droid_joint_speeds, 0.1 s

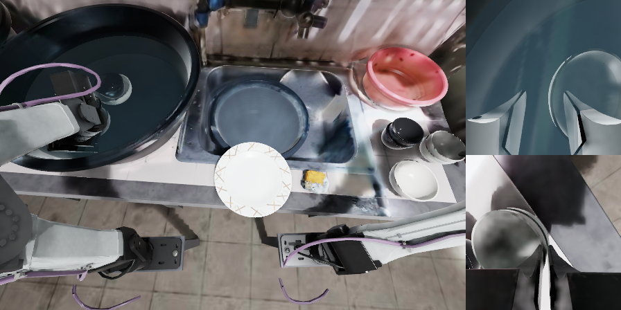R joints -70 131 113 -49 -26 -17, 236 -681 271, 53 -18 -83, -65 -71 -27, 6. L joints 17 94 50 -18 -46 -74, 308 426 257, 10 78 -62, 96 9 28, 45. Camera 42 4 752, 39 -2 -92, -2 -100 2

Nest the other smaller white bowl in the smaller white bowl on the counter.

[0.00, -0.02, -0.02, 0.01, 0.00, 0.01, 1.00, -0.02, -0.01, -0.01, 0.00, -0.01, -0.02, 0.53]
